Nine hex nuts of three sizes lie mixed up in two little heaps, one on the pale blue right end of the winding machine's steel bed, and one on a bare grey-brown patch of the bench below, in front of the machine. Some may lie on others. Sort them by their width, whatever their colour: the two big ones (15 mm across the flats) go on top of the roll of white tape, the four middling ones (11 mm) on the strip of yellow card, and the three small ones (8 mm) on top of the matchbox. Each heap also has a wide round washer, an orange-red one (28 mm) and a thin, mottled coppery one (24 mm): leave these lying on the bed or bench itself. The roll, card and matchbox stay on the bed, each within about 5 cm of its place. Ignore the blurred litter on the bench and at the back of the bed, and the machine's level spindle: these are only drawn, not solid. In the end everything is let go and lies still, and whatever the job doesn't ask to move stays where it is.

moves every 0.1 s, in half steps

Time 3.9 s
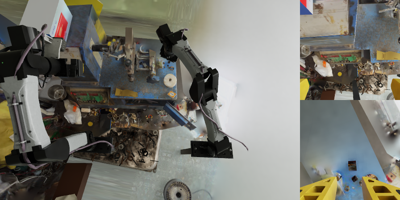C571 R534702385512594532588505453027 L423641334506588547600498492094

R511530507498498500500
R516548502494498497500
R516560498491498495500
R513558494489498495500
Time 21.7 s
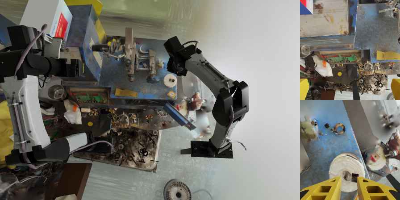C571 R539690359504595531594507466016 L423641334506588546600498492094

R478538610496412501500
R460578606497396494500
R455586581501408492500
R462578560505424495500
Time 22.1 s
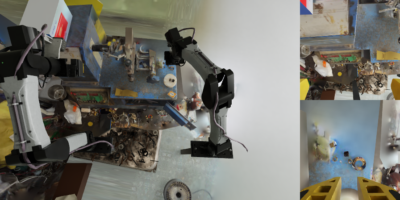C571 R534702375494596528600504507016 L423641334506588546600498492094

R477552535504450499500
R487538523504468501500
R496526514504482502500
R499522508502488502500
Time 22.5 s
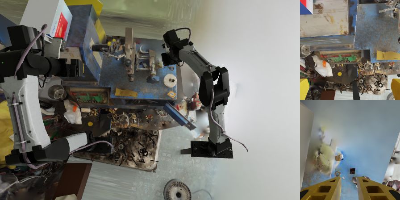C571 R532707379490595530597503523016 L423641334506588546600498492094

R504524501498494502500
R507530495494496501500
R507530493494496501500
R507528493494496501500
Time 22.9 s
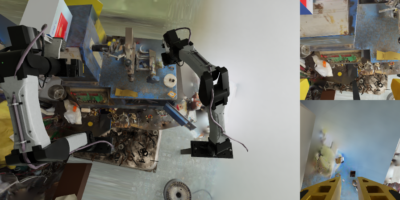C571 R531707380489595531597503524016 L423641334506588546600498492094

R507526493494498501500
R507526493494498501500
R507526493
R507522493
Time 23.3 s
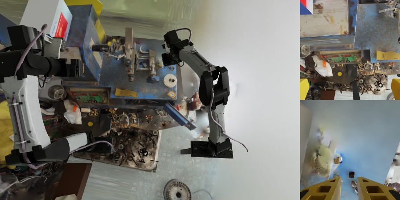C571 R532709379489595529597504525016 L423641334506588546600498492094

R503514494
R500506498
hold
hold
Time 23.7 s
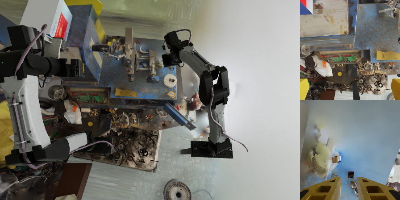C571 R532711379488595528597504525016 L423641334506588546600498492094

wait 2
R500508500498506500500
R502518500496510499500
R502524500496510499500
R502522502498510500500
R502514502500508500500
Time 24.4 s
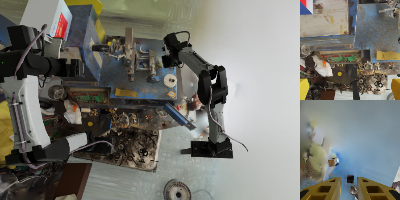C571 R532714379489596527597505524016 L423641334506588546600498492094

R502510500498506500500
R502508500498506500500
R502506500498506498500
hold
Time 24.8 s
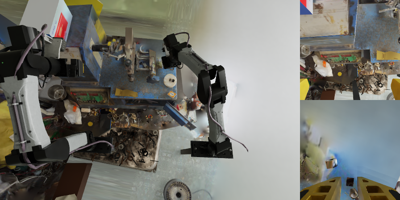C571 R532716378489596526597504523016 L423641334506588546600498492094

R502498502
R499496504
R500496502
R499494504
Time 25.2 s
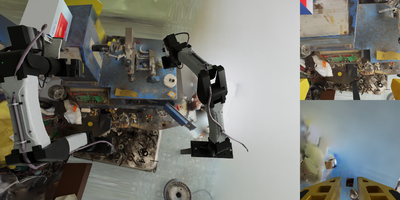C571 R532716378490596525597505522016 L423641334506588546600498492094

R499494504
R499494504
R497494506
R497494506
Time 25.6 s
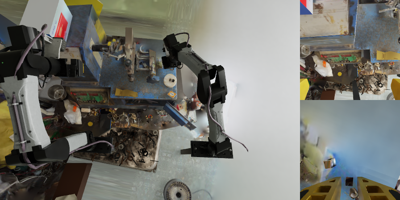C571 R533716378490596525598505521016 L423641334506588546600498492094

R498494504
R499494504
R500496502
R498496502
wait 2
R500498502502500502495
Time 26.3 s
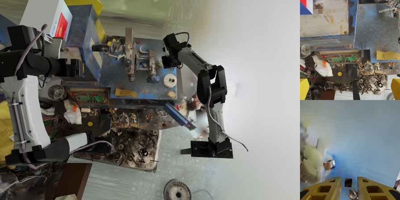C571 R533716379491596526598504520015 L423641334506588546600498492094

R500498500502500502495
R498498500500498500493
R498498498500498500494
hold
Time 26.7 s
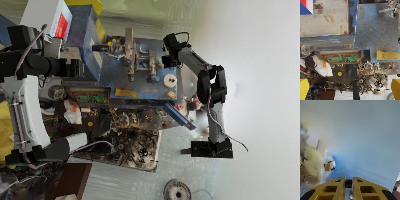C571 R533716379490596526598504520006 L423641334506588546600498492094

hold
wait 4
R500492500502500502495
R500484500502500502495
R500474500504500502495
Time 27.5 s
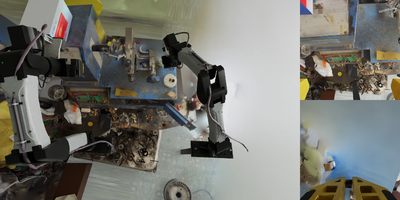C571 R533716379490596526598504520006 L423641334506588546600498492094

R498464500506500503506
R498452498506500503500
R498440498508500503500
R500420486508498503500
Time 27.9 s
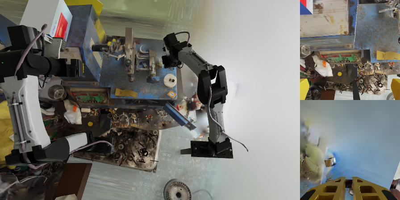C571 R533714378491596526598504520006 L423641334506588546600498492094

R501406476508496503500
R505400430508492503500
R509406386506486501500
R505426351504482501500
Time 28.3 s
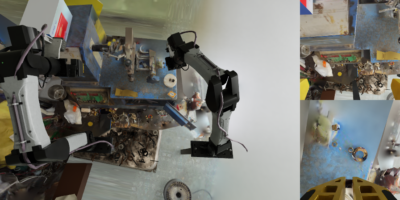C571 R536701366490596526597504523006 L423641334506588546600498492094

R500442341504478501500
R502482347502478496500
R504516361501480494500
R503548396501484494500
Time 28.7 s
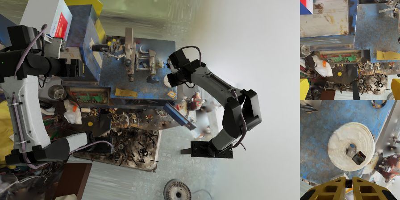C571 R536699341487596526594503534006 L423641334506588546600498492094

R506566422499490494500
R506558452501494494500
R506544469501496494500
R504524484
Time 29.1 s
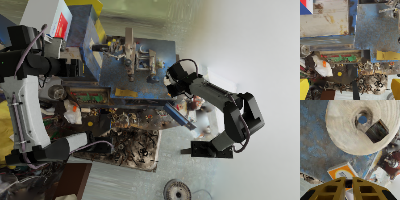C571 R536708334488596525593501538006 L423641334506588546600498492094

R503518490
R503514490
R501512490
R501510490
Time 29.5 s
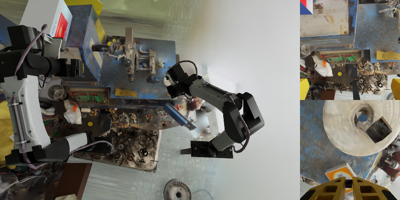C571 R537710334488596526593501538006 L423641334506588546600498492094

R501508490
R501508490
R501508492
R501506494
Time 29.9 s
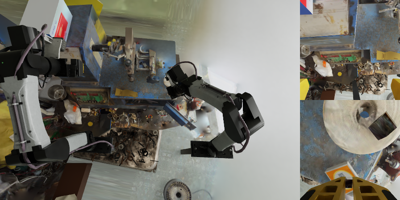C571 R537711333489596526592500538006 L423641334506588546600498492094

hold
hold
hold
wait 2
R498504500
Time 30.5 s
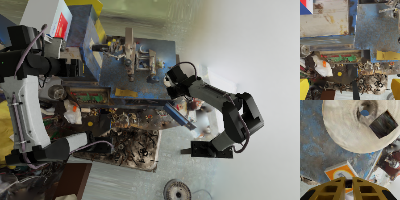C571 R537711333489596526592500538006 L423641334506588546600498492094

R498506500498500500500
R498510498
R500510498
R500512498
R500512498
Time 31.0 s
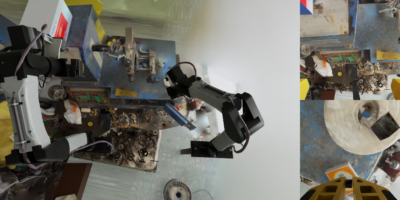C571 R536711333489596526592500539006 L423641334506588546600498492094

R500512498
R500512498
R500512498
R500510498
R500506498
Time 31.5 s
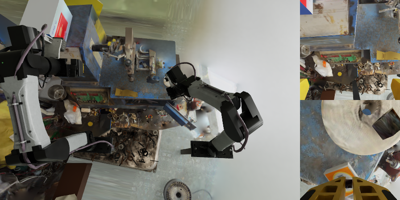C571 R536712333490596525592500539006 L423641334506588546600498492094

hold
hold
hold
R500500500498500500514
R500500500498500500507
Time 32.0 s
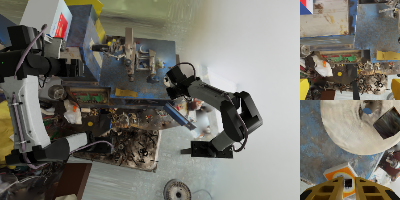C571 R537713333490596525592500539014 L423641334506588546600498492094

hold
hold
R498496502
R498496502
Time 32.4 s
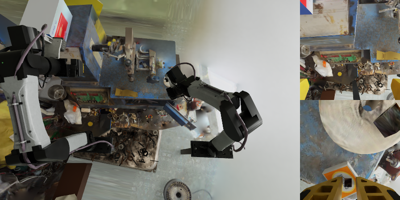C571 R537713332490597524592500539014 L423641334506588546600498492094

R498496504
R498494504
R498494504
R495486505504500502500
R495478509505500505500
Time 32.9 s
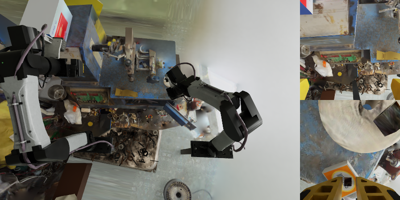C571 R537713332490597524592500539014 L423641334506588546600498492094

R495470507507500505500
R495462507509500505500
R497450508511500507500
R495438507515500510500
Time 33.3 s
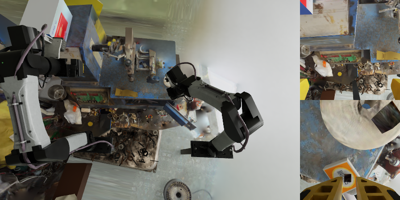C571 R537711332490596524592500539014 L423641334506588546600498492094

R496422516513500510500
R497412522511500509500
R500408561506500517507
R504408593503500525507
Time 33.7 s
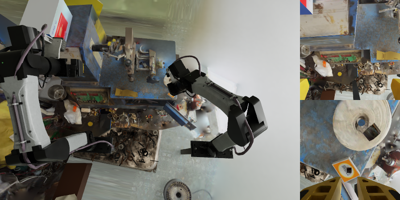C571 R537699336486596526592503538018 L423641334506588546600498492094

R509438634498498530500
R507482646490492531500
R494526640487476526500
R481542635491466521500
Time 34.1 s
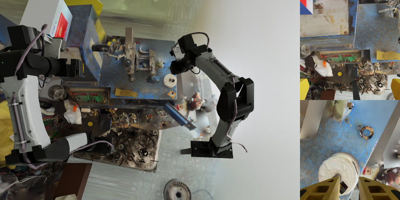C571 R538697362474594521591516538020 L423641334506588546600498492094

R458538604503450508500
R446530578513438496500
R448526546520436486500
R448526532526436483500
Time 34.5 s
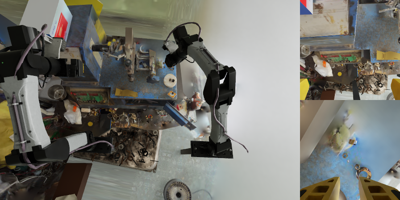C571 R532704374471594516578513561020 L423641334506588546600498492094

R460534513520450482500
R476538513518464486500
R495534511511480489500
R503530504505488493500
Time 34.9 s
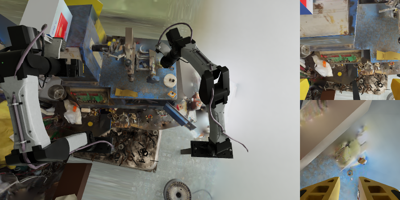C571 R526707377472594520566504575020 L423641334506588546600498492094

R504532497501494492500
R505534495499496494500
R505532491497498494500
R506530487495498495500
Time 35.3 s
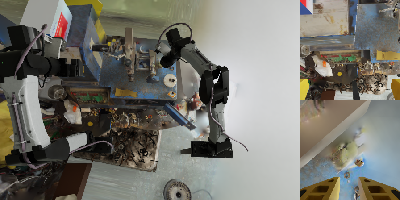C571 R527707378472594521565502576020 L423641334506588546600498492094

R504528488495498495500
R504528488495498495500
R504528488497498496500
R504524488
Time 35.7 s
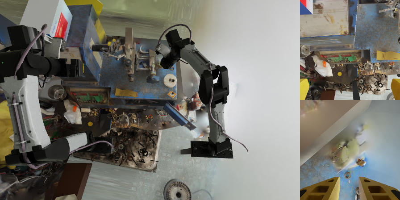C571 R527710377474594520565502576020 L423641334506588546600498492094

R503514492
hold
hold
hold
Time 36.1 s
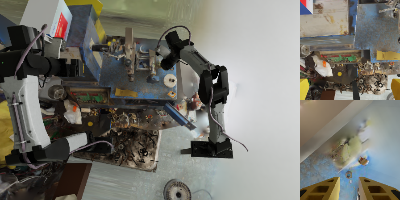C571 R527711376474595519564502577020 L423641334506588546600498492094

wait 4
R498506502498498502500
R496516501
R496520503
R496520503496498501500
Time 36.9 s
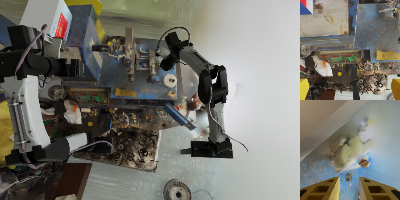C571 R527714376475595519564502577020 L423641334506588546600498492094

R496516499
R496510501
R496500503
R495498505
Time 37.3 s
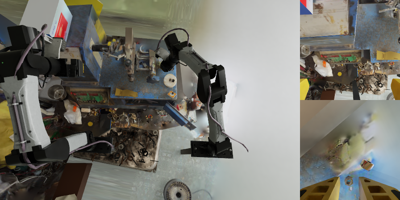C571 R527716375475595517564503577020 L423641334506588546600498492094

R493498505
R494498503
R493496505
R493496505
R493496505
R495496505
R495496505
R496496503
R498496502
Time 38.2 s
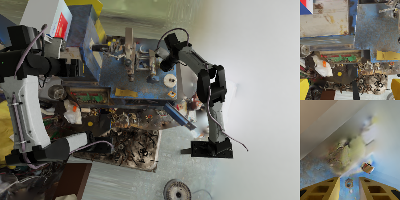C571 R527716376474595517563504577020 L423641334506588546600498492094

hold
hold
hold
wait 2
R502498502500500500495
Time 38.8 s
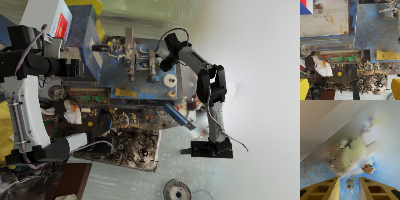C571 R526716376474595517563504577019 L423641334506588546600498492094

R502498500500500500495
R502500500500500500491
R502500498500500500493
R502500498500500500495
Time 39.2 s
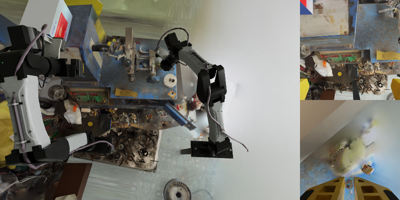C571 R526716376474595517563504578008 L423641334506588546600498492094

hold
hold
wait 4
R500492500502500500495
R500484500502500500495
